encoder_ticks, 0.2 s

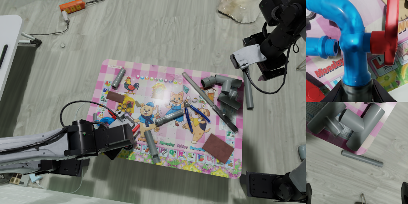R joints 20 118 115 -87 0 -95, 370 -268 158, 0 1 -100, 91 41 1, 97. L joints -71 83 47 -47 -6 -37, 97 172 47, 13 -8 -99, -55 -83 -1, 30. Camera 53 2 726, 28 8 -96, 10 -99 -5
2272,3392,3358,1062,2046,970,97,1241,2990,2579,1509,1983,1628,30

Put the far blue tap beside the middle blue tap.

2272,3398,3356,1064,2044,970,98,1235,2976,2565,1520,1972,1612,0
